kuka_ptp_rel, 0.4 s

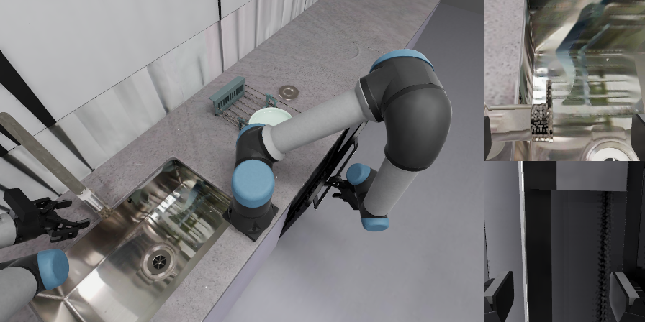R joints -326 -40 121 -140 -71 119, -167 -675 50, 59 0 -81, 81 -1 59, 60. L joints -215 -90 143 -173 -125 45, 341 48 400, 0 -71 -71, -100 0 0, 84. Camera -196 -4 1077, 35 -44 -83, -79 -62 0

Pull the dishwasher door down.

R: PTP_REL {A1 -0.11, A2 -1.80, A3 0.31, A4 1.54, A5 -0.07, A6 -0.10}
R: GRIP(59.7)
L: GRIP(84.5)
